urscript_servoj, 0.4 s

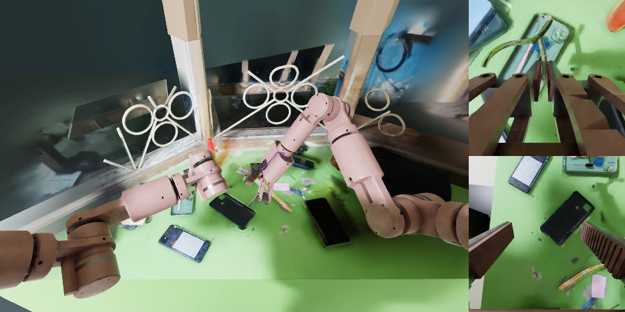R joints -40 102 101 -65 19 106 -74, 495 -43 161, -4 44 -90, 100 9 1, 80. L joints -133 -120 126 -48 19 91 -91, 586 164 65, 42 26 -87, 52 -85 0, 8. Torso joints 14. Base. Camera 59 1 699, 75 0 -66, 1 -100 0
servoj([-0.6912, 1.7777, 1.7660, -1.1293, 0.3306, 1.8514, -1.2973]) # right
rq_move(5) # right
servoj([-2.3144, -2.0915, 2.1944, -0.8441, 0.3380, 1.5905, -1.5856]) # left
rq_move(231) # left
set_torso([0.014])
set_base([0.000, 0.000, 0.0000])

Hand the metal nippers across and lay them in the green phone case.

rq_move(0) # right
servoj([-2.3178, -2.0754, 2.2242, -0.8438, 0.3021, 1.5899, -1.6027]) # left
rq_move(255) # left
set_base([0.000, 0.000, 0.0001])
